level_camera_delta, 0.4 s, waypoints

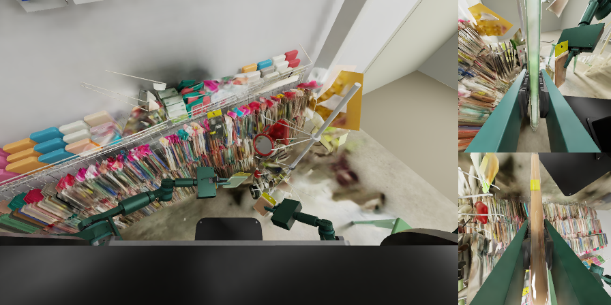R 217 912 187, -62 69 37, -66 -20 -72, 11. L -7 783 290, 92 36 15, 14 7 -99, 11. Base. Camera 1590, 0 86 51, 100 0 0

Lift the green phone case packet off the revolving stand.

R500500500500500500489 L535457501494505487489 B500500499
